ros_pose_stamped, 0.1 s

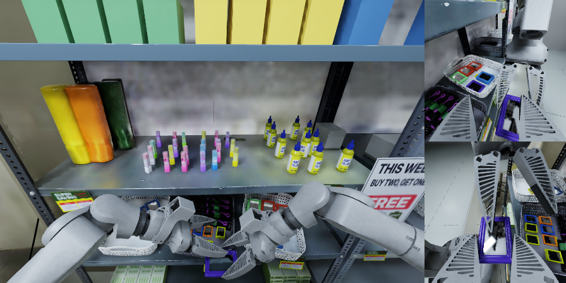R 362 -22 179, -2 67 -75, 100 2 -1, 73. L 406 6 231, 25 -77 -58, -95 -30 -2, 99. Base. Camera 53 23 749, 89 0 -45, 0 -100 0
right_pose: {position: {x: 0.3625, y: -0.0218, z: 0.1788}, orientation: {x: -0.655, y: -0.666, z: -0.248, w: 0.257}}
right_gripper: {position: 0.0727}
left_pose: {position: {x: 0.4063, y: 0.0060, z: 0.2311}, orientation: {x: 0.714, y: -0.529, z: 0.374, w: 0.265}}
left_gripper: {position: 0.0992}
base: {forward: 0.0000, left: 0.0000, turn_left: 0.000}

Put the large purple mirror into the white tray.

right_pose: {position: {x: 0.3627, y: -0.0218, z: 0.1790}, orientation: {x: -0.655, y: -0.666, z: -0.248, w: 0.257}}
right_gripper: {position: 0.0616}
left_pose: {position: {x: 0.3760, y: 0.0066, z: 0.2191}, orientation: {x: 0.681, y: -0.610, z: 0.309, w: 0.263}}
left_gripper: {position: 0.1002}
base: {forward: -0.0001, left: 0.0003, turn_left: 0.000}
